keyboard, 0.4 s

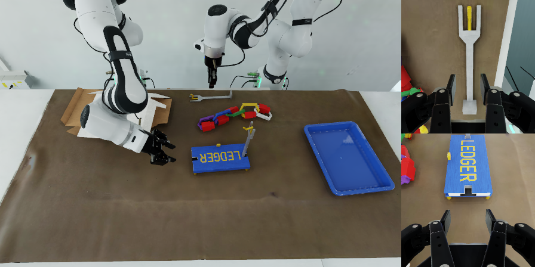R -89 787 462, 70 71 6, 9 -1 -100, 56. L 67 774 839, -1 100 -3, -8 3 100, 36. Camera 876, 2 82 58, 100 -2 0

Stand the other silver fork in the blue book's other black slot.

R> x1
